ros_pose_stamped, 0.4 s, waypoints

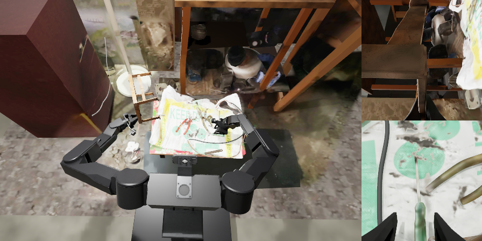R 480 -215 84, 4 52 -86, 99 -12 -2, 39. L 492 292 239, 58 -81 -1, -1 0 -100, 4. Camera -136 12 1262, 51 1 -86, 3 -100 0
right_pose: {position: {x: 0.4802, y: -0.2150, z: 0.0843}, orientation: {x: -0.722, y: -0.638, z: -0.193, w: 0.187}}
right_gripper: {position: 0.0388}
left_pose: {position: {x: 0.4922, y: 0.2916, z: 0.2389}, orientation: {x: -0.219, y: 0.677, z: -0.671, w: 0.211}}
left_gripper: {position: 0.0035}

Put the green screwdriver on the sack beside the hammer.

right_pose: {position: {x: 0.4805, y: -0.2395, z: 0.0819}, orientation: {x: -0.710, y: -0.657, z: -0.183, w: 0.176}}
right_gripper: {position: 0.0401}
left_pose: {position: {x: 0.4922, y: 0.2918, z: 0.2389}, orientation: {x: -0.218, y: 0.675, z: -0.672, w: 0.211}}
left_gripper: {position: 0.0000}
